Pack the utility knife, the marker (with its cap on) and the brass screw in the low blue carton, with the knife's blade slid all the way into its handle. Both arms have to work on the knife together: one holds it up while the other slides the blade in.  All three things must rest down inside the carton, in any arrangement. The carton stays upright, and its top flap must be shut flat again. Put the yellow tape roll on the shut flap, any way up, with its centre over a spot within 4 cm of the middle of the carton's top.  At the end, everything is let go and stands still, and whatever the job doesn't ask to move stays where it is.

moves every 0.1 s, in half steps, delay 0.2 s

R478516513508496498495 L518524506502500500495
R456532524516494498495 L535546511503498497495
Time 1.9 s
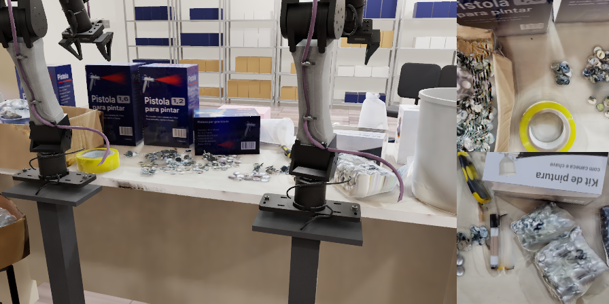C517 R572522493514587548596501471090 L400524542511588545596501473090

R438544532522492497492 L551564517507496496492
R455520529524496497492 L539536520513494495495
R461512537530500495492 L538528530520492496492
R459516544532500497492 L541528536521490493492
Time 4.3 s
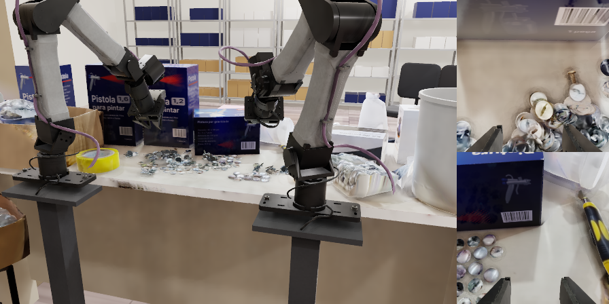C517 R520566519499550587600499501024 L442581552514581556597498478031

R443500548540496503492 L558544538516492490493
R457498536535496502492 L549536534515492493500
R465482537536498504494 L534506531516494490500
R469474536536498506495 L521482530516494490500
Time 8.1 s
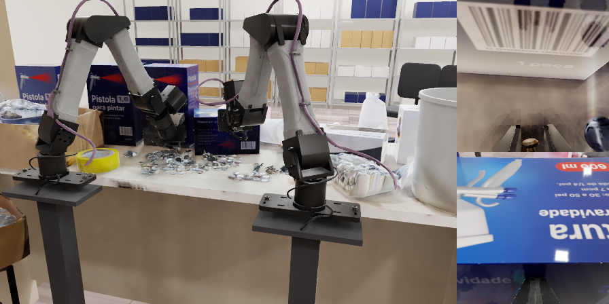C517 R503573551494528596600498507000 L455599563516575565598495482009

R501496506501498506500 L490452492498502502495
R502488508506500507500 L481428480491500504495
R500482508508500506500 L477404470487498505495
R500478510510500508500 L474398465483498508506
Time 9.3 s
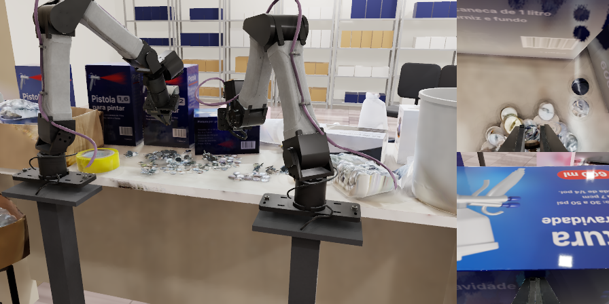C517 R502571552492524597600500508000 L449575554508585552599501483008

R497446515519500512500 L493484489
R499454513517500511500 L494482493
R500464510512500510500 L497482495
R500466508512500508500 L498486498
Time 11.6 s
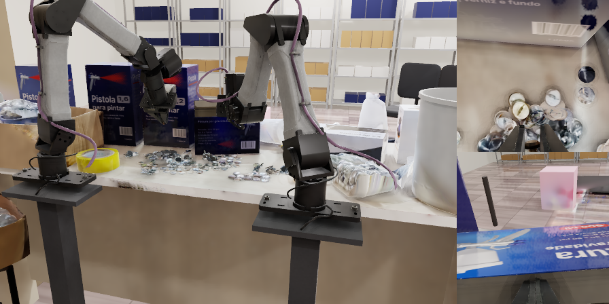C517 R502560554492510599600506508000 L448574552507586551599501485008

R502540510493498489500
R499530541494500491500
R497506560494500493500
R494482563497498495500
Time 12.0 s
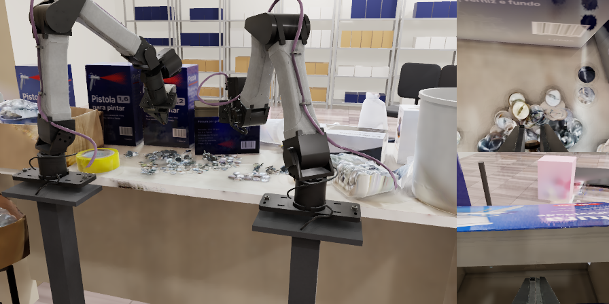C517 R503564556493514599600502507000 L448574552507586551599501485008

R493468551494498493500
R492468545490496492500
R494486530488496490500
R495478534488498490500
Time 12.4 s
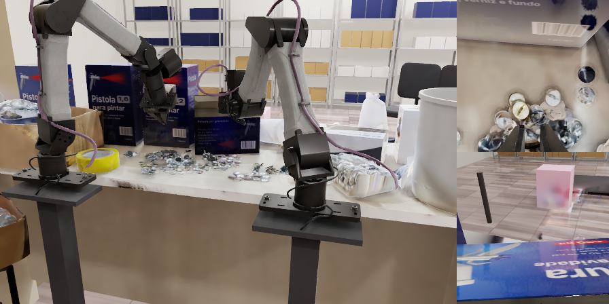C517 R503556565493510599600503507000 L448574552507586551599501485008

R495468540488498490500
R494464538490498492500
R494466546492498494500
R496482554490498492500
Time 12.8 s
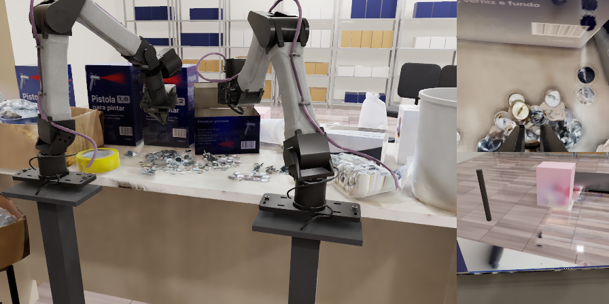C517 R502548573493511599600503507000 L448573552507585551599501485008

R494496548488498492500
R494510555488498490500
R493522559483498489500
R492528545486498491500
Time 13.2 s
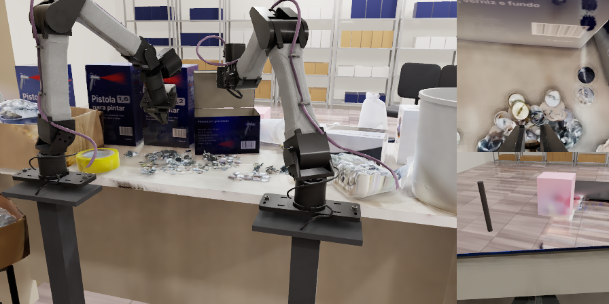C517 R501540581493509599600503507000 L448573552507585551599501485008

R497534521486498491500
R498538500486496491500
R498534498488498492500
R501528469490498492500
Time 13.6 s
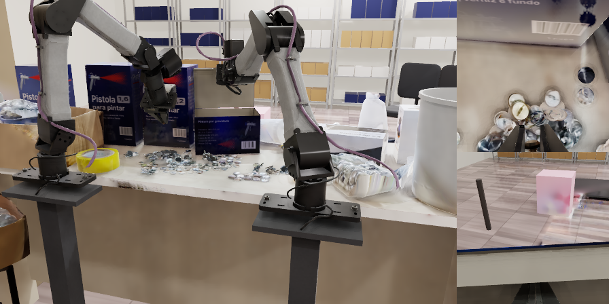C517 R501540587493512599600502507000 L448573552507585551599501485008

R505524439492498494500
R509516412492498494500
R507478431
R512442434504500501507
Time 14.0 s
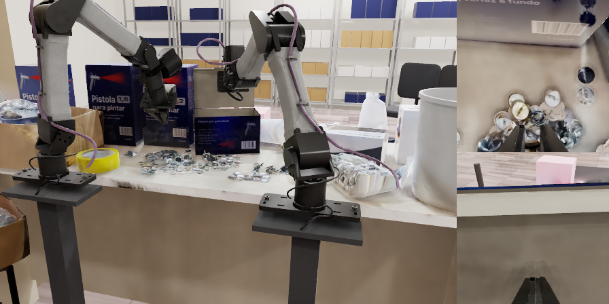C517 R503551580493522597600499507000 L448573552507585551599501485008

R519442430499504504507
R526466424491504504507
R538488424478508503506
R549508425468510503506
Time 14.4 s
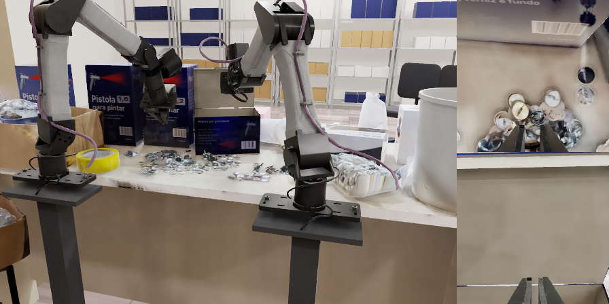C517 R505545571493522597600500507003 L448573552507585551599501485008

R550520431466510504500
R558528428462512502500
R562534420458512503500
R553534425460508503500
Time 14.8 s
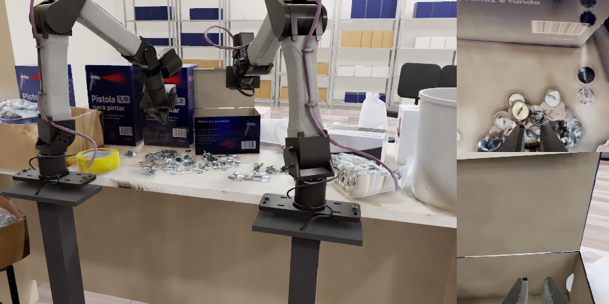C517 R511544562496534594600503503008 L448574552507585551599501485008

R551536419458508503508 L502494498499512504500
R551540415456508504508 L503488497500524508500
R546542420458506503505 L503486497500528510500
R546546414458508503506 L503482493499534513500
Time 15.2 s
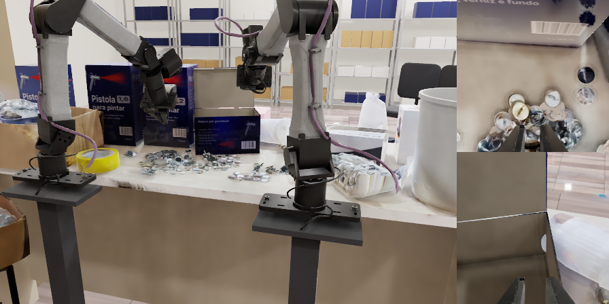C517 R520547554500550587600504497015 L448573553508585552598502482008

R548550411456508504506 L502480489499538513500
R542546415460506505500 L500478490498534511500
R542548413458508505505 L501474487498538511500
R543552408456508506505 L502468489500540510500
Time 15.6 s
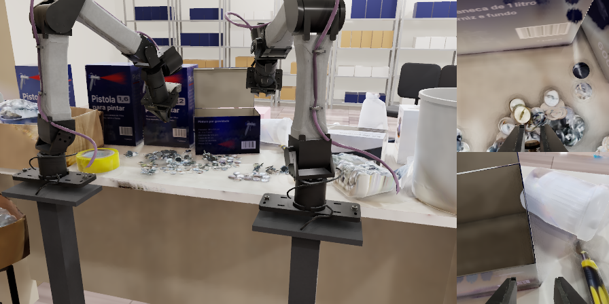C517 R529552543503566575599505491021 L450572552510586550593509464008

R534546416460506505500 L500466492500536508500
R536550412458508505505 L498466492500536510500
R535552408456508506505 L496466491500538510500
R530548415460506505500 L495468489500534510500
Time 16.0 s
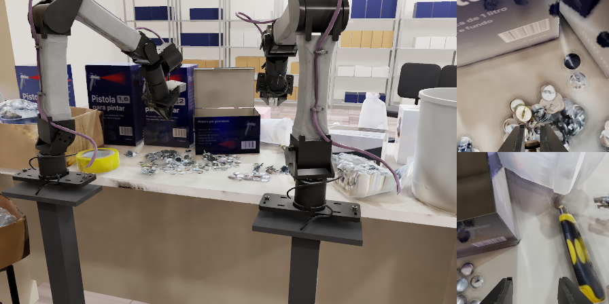C517 R535558536505577564599505486026 L451569552514586549586514451008

R532550413458506503505 L493468489500536510500
R531554409458506503505 L496466491500538510500
R528552414460506505500 L494468491500534508500
R529558409458506503505 L495468489500536508500
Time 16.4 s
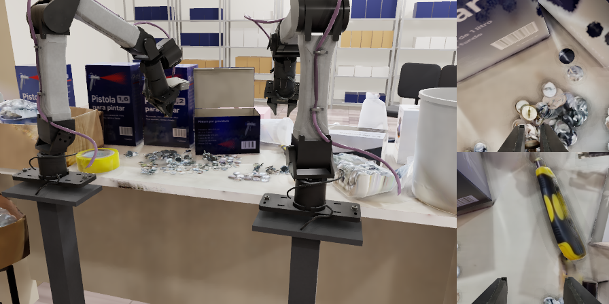C517 R540564527506587550598505481033 L452567552516587546575520437008

R528560408456506504505 L495468489500536508500
R525560412456504504500 L495468489500534508500
R522560415456502504505 L495468489499532506500
R517558420460502505505 L495472489499528506500
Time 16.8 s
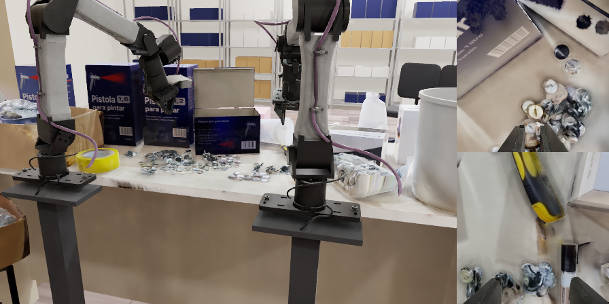C517 R546570519507593536597503474037 L452564551518588544563524426008

R512550426464500504500 L493474489499524504500
R509544432468500503500 L493476489499522504500
R505536441472498502500 L492478490498518502500
R504534444474498502500 L492482490498514500500
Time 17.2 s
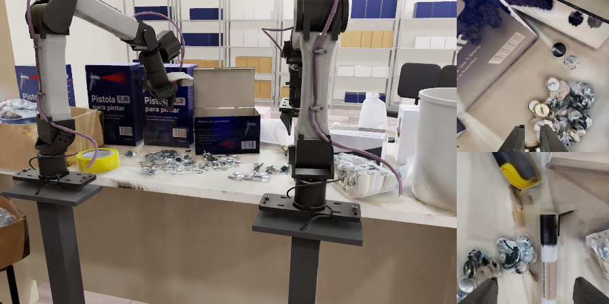C517 R550575513506597524596501471041 L453562551519589542552527419008

R502530446474498504500 L492482492498512498500
R501526451478498503500 L492482492498508498500
R498522455480496502500 L494476493498516500500
R495518460482496502500 L496472491499524504500
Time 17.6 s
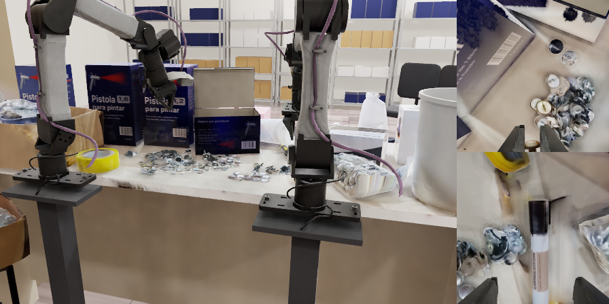C517 R551577510506598519595500470041 L452561551520589541547528416008

R494518462484496502500 L498472490499530506500
R494516462484496502500 L495480489499524504500
R494516464484496502500 L493488489496516501500
R495514468486498501500 L491494488494508499500
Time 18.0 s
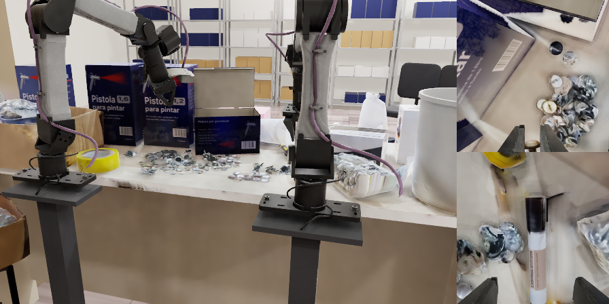C517 R551578509505598517596500471041 L453558551521589540536531412008

R497510478490498502500 L492494490496504499500
R497506486 L492492492
R499502494 L492492494
L494492493
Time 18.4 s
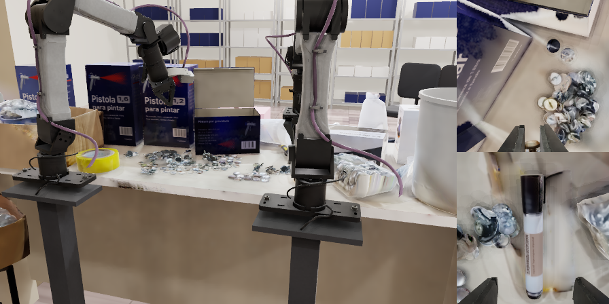C517 R551580505504599512596499472041 L453558550521590539534531411008

L497490495
L499490496
L500492498
hold
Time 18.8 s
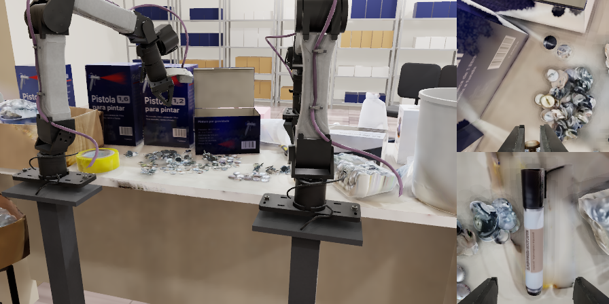C517 R550580505504599511596499472041 L452558550522590537534529410008

hold
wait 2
R495524487492498502495 L528502514500504500500
R491550471482498504495 L555502525500510502500
R486574458473496506493 L580504535501514504500
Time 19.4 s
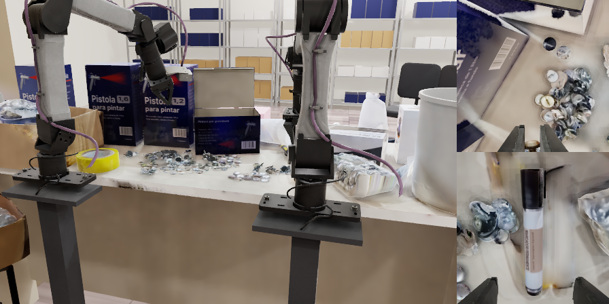C517 R550580505504599511596499472040 L452557550523590538534529410008

R489558468479496507500 L566520522497514507500
R491548486491498504500 L567528514496516509500
R494542501 L567528516496516511500
R497552505 L582522527498516509500
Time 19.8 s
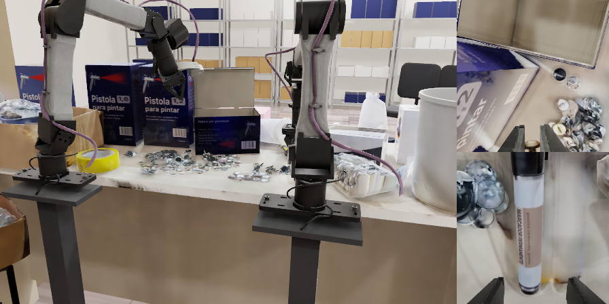C517 R549591498501600497596498473034 L463555556526589538529531409008

R497542507 L566526518498514509500
R498528511 L561530515496514511500
R500514516508498498500 L565530516495514513500
R499512513506498499500 L581526525496516511500
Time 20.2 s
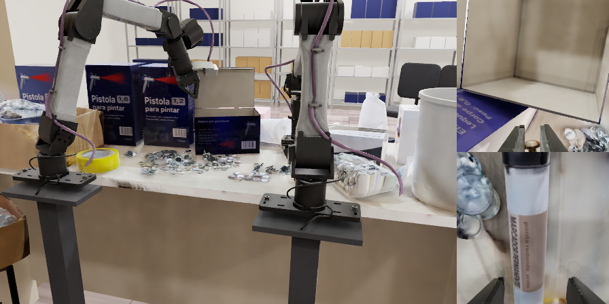C517 R549598497501600496596498473034 L474554561527589537522532408008

R497512507 L562534513496514511500
R499508504500500500495 L553554509493514514500
R499506504500500500495 L552566513491514514500
R498502502502500500492 L562568521493514514500
